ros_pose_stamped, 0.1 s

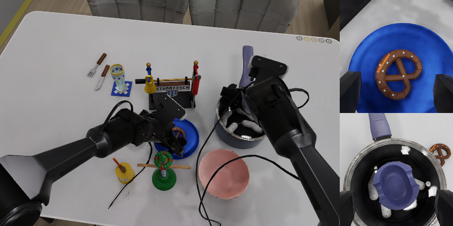R 471 -190 165, 50 -14 -86, -27 -96 0, 78. L 419 3 44, 38 -33 -86, -65 -76 0, 69. Camera 116 -37 698, 49 7 -87, 14 -99 0
right_pose: {position: {x: 0.4710, y: -0.1897, z: 0.1651}, orientation: {x: 0.954, y: -0.133, z: 0.267, w: 0.035}}
right_gripper: {position: 0.0776}
left_pose: {position: {x: 0.4193, y: 0.0030, z: 0.0444}, orientation: {x: 0.906, y: -0.332, z: 0.245, w: 0.092}}
left_gripper: {position: 0.0693}

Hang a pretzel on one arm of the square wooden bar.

right_pose: {position: {x: 0.4710, y: -0.1897, z: 0.1651}, orientation: {x: 0.954, y: -0.133, z: 0.267, w: 0.036}}
right_gripper: {position: 0.0777}
left_pose: {position: {x: 0.4261, y: -0.0039, z: 0.0330}, orientation: {x: 0.906, y: -0.332, z: 0.247, w: 0.093}}
left_gripper: {position: 0.0690}
